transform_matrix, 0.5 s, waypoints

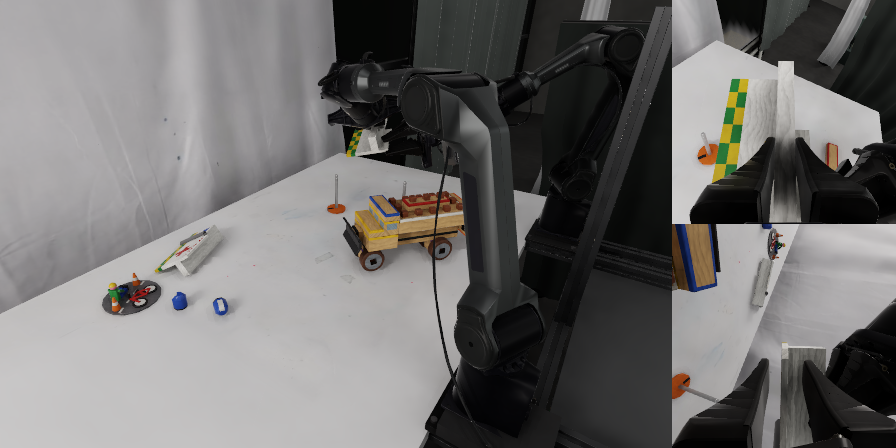R 339 -60 235, 71 63 -32, 16 30 94, 26. L 387 -76 273, 16 -85 -50, -92 -32 25, 16. Camera -47 715 497, 50 -73 -47, -83 -56 0
right matrix: -0.691 0.158 0.705 0.339 0.714 0.299 0.633 -0.060 -0.111 0.941 -0.320 0.235; gripper: 0.026
left matrix: 0.368 -0.916 0.159 0.387 -0.420 -0.317 -0.850 -0.076 0.829 0.246 -0.502 0.273; gripper: 0.016

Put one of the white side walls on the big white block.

right matrix: -0.691 0.158 0.705 0.343 0.714 0.299 0.633 -0.056 -0.111 0.941 -0.319 0.234; gripper: 0.025
left matrix: 0.366 -0.917 0.156 0.387 -0.425 -0.314 -0.849 -0.076 0.828 0.245 -0.505 0.273; gripper: 0.000
